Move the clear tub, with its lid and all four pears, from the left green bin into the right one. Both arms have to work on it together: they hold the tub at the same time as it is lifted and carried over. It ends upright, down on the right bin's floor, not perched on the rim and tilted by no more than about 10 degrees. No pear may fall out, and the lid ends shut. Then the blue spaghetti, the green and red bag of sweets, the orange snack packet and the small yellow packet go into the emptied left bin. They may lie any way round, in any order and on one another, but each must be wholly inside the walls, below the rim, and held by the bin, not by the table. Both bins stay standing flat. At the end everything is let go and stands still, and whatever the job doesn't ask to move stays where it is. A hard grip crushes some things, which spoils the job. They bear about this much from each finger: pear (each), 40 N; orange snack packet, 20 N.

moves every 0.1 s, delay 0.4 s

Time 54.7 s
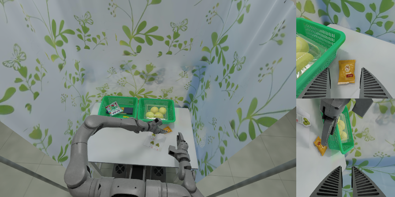C550 R572764386506537593521408535025e599726230 L550796417564568536549500413079e432685361

L503501500
hold
hold
hold
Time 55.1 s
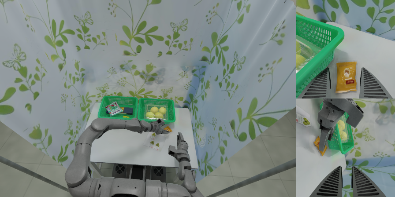C550 R572764386506537593521408535025e599726230 L555802419564568535548500412079e439691361

hold
hold
hold
hold
L501501501
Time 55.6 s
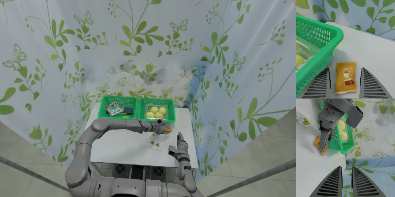C550 R572764386506537593521408535025e599726230 L556802419564568535548500412079e439692360

L502503501
L503504501
L503503501
L503503501
L503503501
L503503501
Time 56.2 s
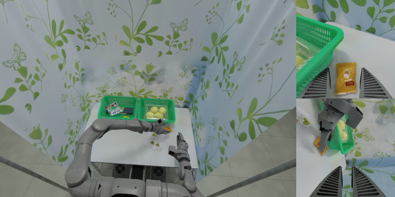C550 R572764386506537593521408535025e599726230 L556803419564568535548500412079e440692360

L503503501
L503503502
L503503502
L503503502
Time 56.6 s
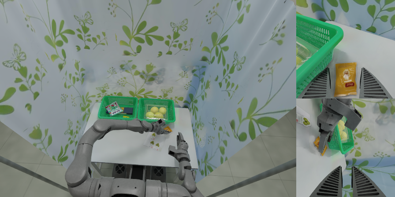C550 R572764386506537593521408535025e599726230 L557804420564569535548500412079e442693360

L503502501
L503502500
L502503501
L502502501
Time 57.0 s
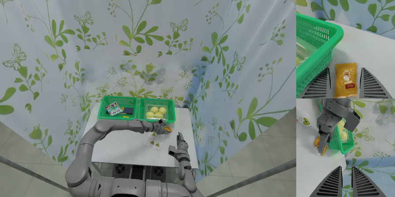C550 R572764386506537593521408535025e599726230 L558806420564569535548500412079e443694360

L501502500
hold
L500502500
hold
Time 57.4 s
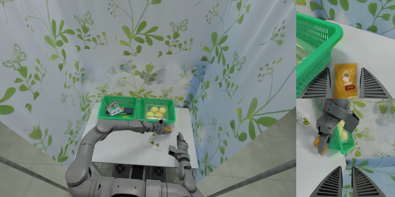C550 R572764386506537593521408535025e599726230 L559807421564569535548500412079e444695360

L500502500
hold
L500502500
L499502500
L499502500
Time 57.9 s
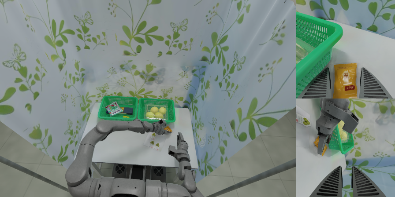C550 R572764386506537593521408535025e599726230 L559807421564568535548500412079e445696359

L500502501
L500502501
hold
L500502500
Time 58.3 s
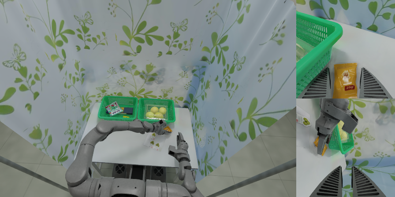C550 R572764386506537593521408535025e599726230 L559808421564568535548500412079e445696359

L499502500
L500502500
hold
L500502500
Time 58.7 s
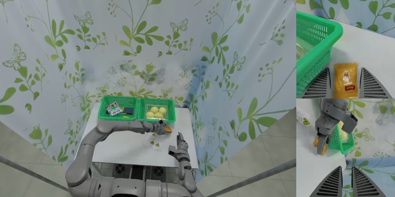C550 R572764386506537593521408535025e599726230 L559808421564568535548500412079e445696359

hold
L500502500
hold
L500502500
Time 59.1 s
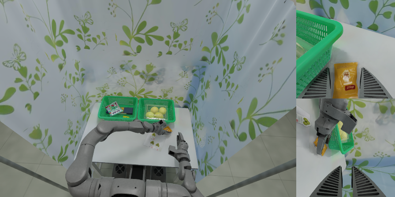C550 R572764386506537593521408535025e599726230 L559809421564568535548500412079e445697359

hold
L499502500
L499503499
L499503499
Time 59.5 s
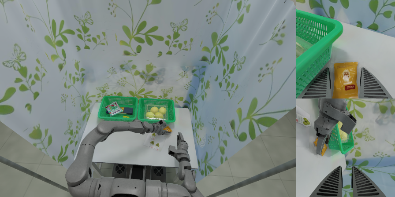C550 R572764386506537593521408535025e599726230 L559809421564568535548500412079e446697359

L499503499
L500500500
hold
hold
L499499500
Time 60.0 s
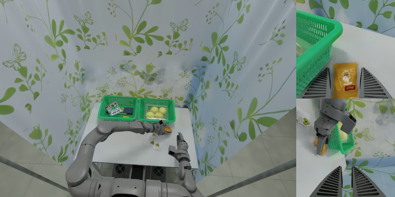C550 R572764386506537593521408535025e599726230 L560809421564568535548500412079e446697359

L498499500
L498499499
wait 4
L499499501500500500488
L499499501500500500488
L499499500500500500486
L500499499500500500493
L500500500
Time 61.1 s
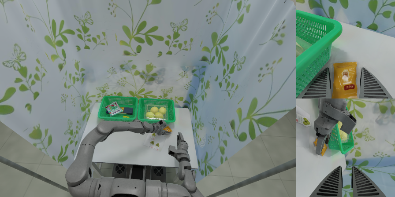C550 R572764386506537593521408535025e599726230 L559809421564568535548500412073e445697359

hold
hold
hold
L499500500500500500495
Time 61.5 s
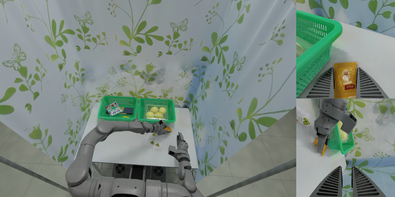C550 R572764386506537593521408535025e599726230 L559809420564568535548500412058e445697359

L499500500500500500495
hold
hold
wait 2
L501498500
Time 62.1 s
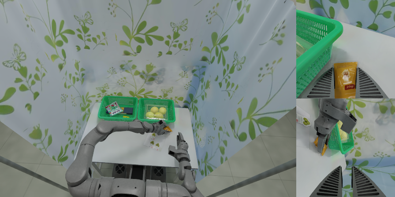C550 R572764386506537593521408535025e599726230 L559809421564568535548500412055e445696359

L501496500
L500493500
L500491500
L500493501
L501496501
L501498501
L501498501
L501498501
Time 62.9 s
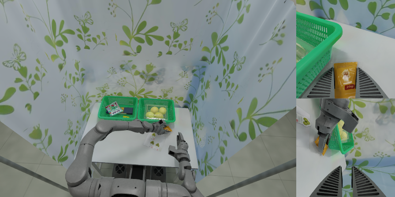C550 R572764386506537593521408535025e599726230 L559807420564568535548500412055e444695360

L501498501
hold
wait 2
L498495498
L496491495501499499500
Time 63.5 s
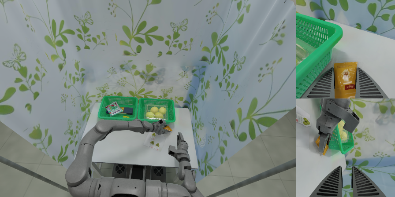C550 R572764386506537593521408535025e599726230 L559806420564568535548500412055e443694360

L492481490
L490473486501499498500
L484464487501497498500
L480461487501496498500
L474457493501496499500
L468456498501495499500e456482492
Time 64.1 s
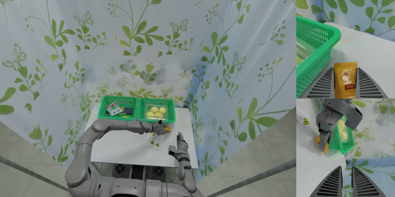C550 R572764386506537593521408535025e599726230 L557801417564568536549500413055e438691360

L460460509501493499500e455486489
L452472514500492500500
L447481525500491500500
L445485534500490500500
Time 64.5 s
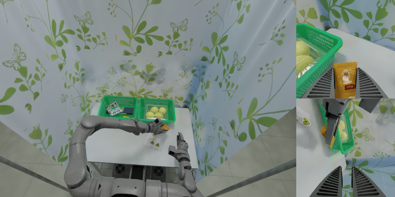C550 R572764386506537593521408535025e599726230 L548785413564566540553500415055e425683360

L441492537500490500500
L440494538500490500500e470503485
L438497540500490501500e474505485
L438502537499490501500
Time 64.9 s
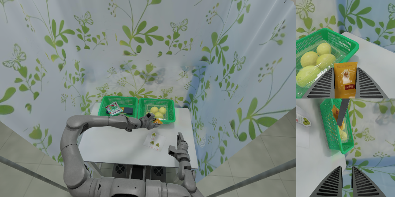C550 R572764386506537593521408535025e599726230 L530774421559565548563500422055e409678356

L440503535499491501500
L442500537499491501500
L443500536499491501500
L444501535500491501500e489507493
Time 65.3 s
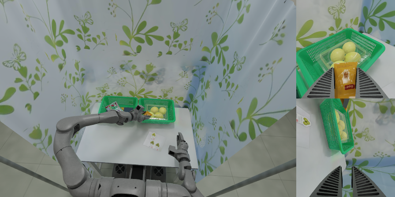C550 R572764386506537593521408535025e599726230 L508771437552565555573500431055e398677351

L446504533500492501500e491510494
L446513528498492501500
L457520525498493500500
L468522525500494500500
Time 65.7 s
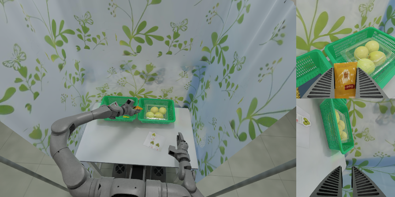C550 R572764386506537593521408535025e599726230 L486770453545566560581500441055e394676348

L483532518500497500500
L493540512499498500500
L499541507
L501538503
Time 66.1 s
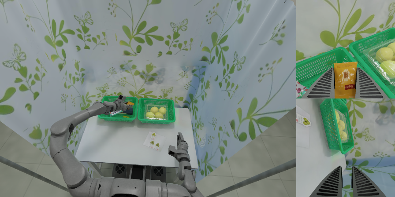C550 R572764386506537593521408535025e599726230 L468774466538567564586500450055e393680348

L501531501e507522503
L501525500e505519502
L501521496
L501514497
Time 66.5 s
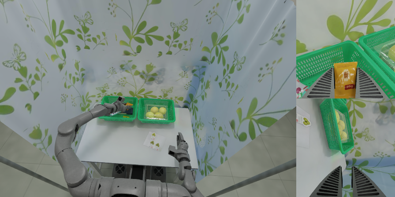C550 R572764386506537593521408535025e599726230 L464788471536567565588499452055e398687351

L501506499
L500504498
L500501498500501501515
L500499498500501501515
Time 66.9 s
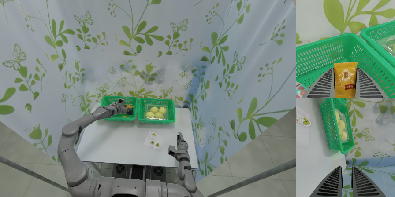C550 R572764386506537593521408535025e599726230 L464795472536567565588499452055e400692352

L499491497500500500509
L498485496
L498472494
L498463492
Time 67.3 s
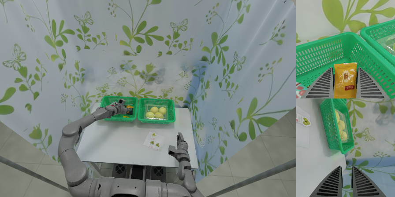C550 R572764386506537593521408535025e599726230 L465795471536567565588499452064e400692352

L503456485
L507455479
L513461472
L516467468e481494482
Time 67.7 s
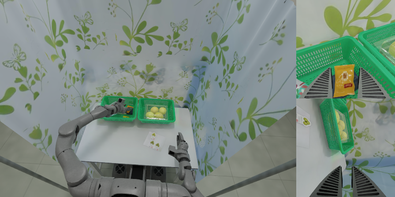C550 R572764386506537593521408535025e599726230 L464785469536568564588499452068e395687349

L515478473e486499487
L510495477
L505501487
L502500496
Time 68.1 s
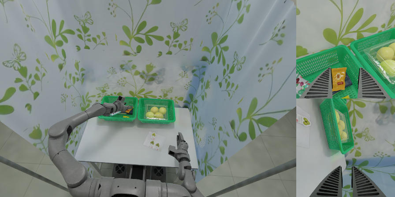C550 R572764386506537593521408535025e599726230 L469767459536567566588500453068e388681344

hold
hold
hold
hold
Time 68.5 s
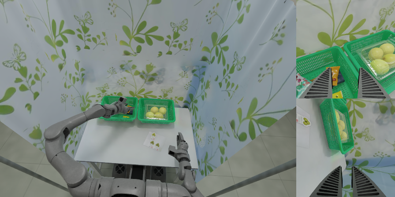C550 R572764386506537593521408535025e599726230 L472766453536567565588499452068e385680341

hold
hold
hold
hold
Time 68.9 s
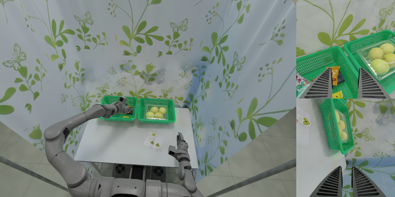C550 R572764386506537593521408535025e599726230 L472766453536567565588499452068e385680341

hold
hold
hold
hold
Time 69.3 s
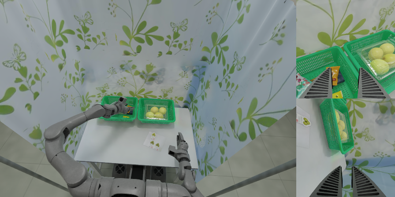C550 R572764386506537593521408535025e599726230 L472766453536567565588499452068e385680341

hold
hold
hold
hold
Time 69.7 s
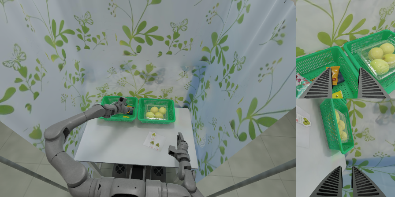C550 R572764386506537593521408535025e599726230 L472766453536567565588499452068e385680341

done
